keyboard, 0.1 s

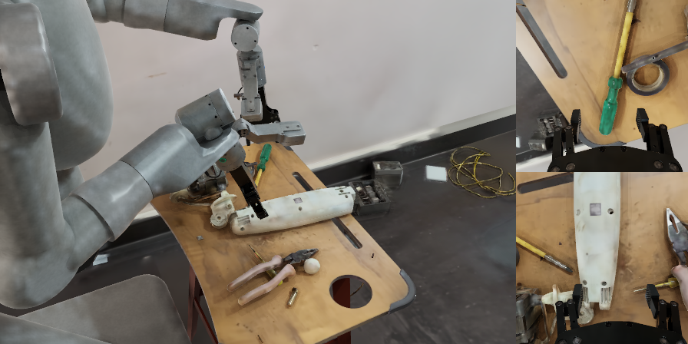R -6 683 787, 33 91 25, 29 15 -94, 69. L 8 703 1033, 14 98 -11, -99 14 3, 61. Camera 795, 0 62 79, 100 0 0

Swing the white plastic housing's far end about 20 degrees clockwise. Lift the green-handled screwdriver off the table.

R> a1 L> a1 f1 s1 i1 e2 j1 x5
